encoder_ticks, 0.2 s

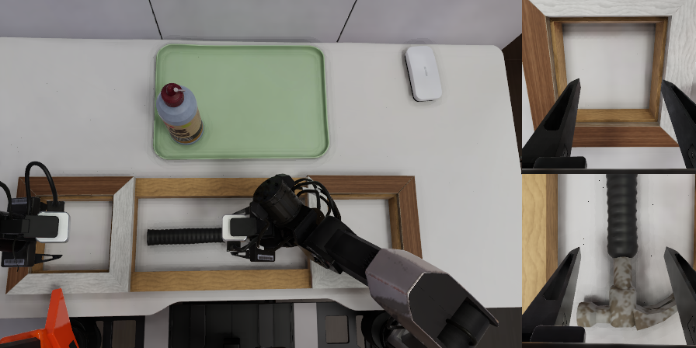R joints 48 105 -59 10 25 -35, 206 3 58, 0 64 -76, 100 -1 -1, 66. L joints 11 92 -79 79 -21 103, 202 306 138, 0 -36 -93, -100 0 0, 66. Camera 146 1 873, 21 -6 -98, -2 -100 6
2596,3247,1375,2159,2332,1649,66,2179,3092,1151,2947,1808,3216,66

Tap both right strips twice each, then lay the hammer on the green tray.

2601,3259,1383,2135,2329,1654,66,2180,3093,1150,2947,1808,3216,66
